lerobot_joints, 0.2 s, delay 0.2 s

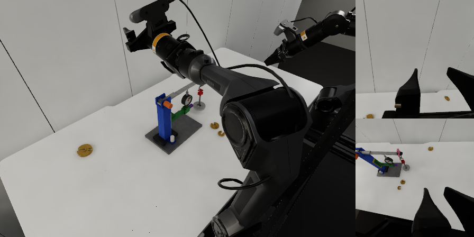R joints 11 46 -41 0 49 5, 230 -256 281, 64 15 -76, 12 -99 -9, 36. L joints -23 88 -70 -35 -18 22, 474 149 454, 98 -18 3, -18 -96 19, 72. Camera -30 517 686, 50 -52 -69, -72 -69 0
{"right_j1.pos": 11.3, "right_j2.pos": 45.7, "right_j3.pos": -41.3, "right_j4.pos": 0.4, "right_j5.pos": 49.1, "right_j6.pos": 5.2, "right_grip.pos": 36, "left_j1.pos": -22.8, "left_j2.pos": 87.7, "left_j3.pos": -70.1, "left_j4.pos": -34.6, "left_j5.pos": -18.5, "left_j6.pos": 21.6, "left_grip.pos": 72}

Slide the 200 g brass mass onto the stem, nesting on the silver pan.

{"right_j1.pos": 11.3, "right_j2.pos": 45.7, "right_j3.pos": -41.3, "right_j4.pos": 0.4, "right_j5.pos": 49.1, "right_j6.pos": 5.2, "right_grip.pos": 36, "left_j1.pos": -18.5, "left_j2.pos": 85.1, "left_j3.pos": -68.0, "left_j4.pos": -43.3, "left_j5.pos": -28.4, "left_j6.pos": 33.7, "left_grip.pos": 73}
